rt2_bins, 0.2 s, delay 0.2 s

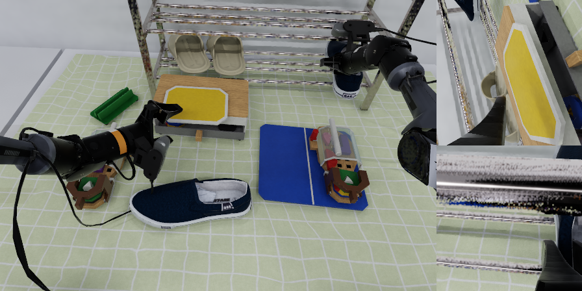R 668 -290 126, 73 7 -68, 9 -100 -2, 12. L 416 134 119, 73 -60 -33, -17 30 -94, 86. Camera -20 18 579, 64 1 -77, 5 -100 2

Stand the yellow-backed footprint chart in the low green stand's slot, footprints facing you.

0 128 128 128 128 128 128 255 141 128 127 116 121 126 139
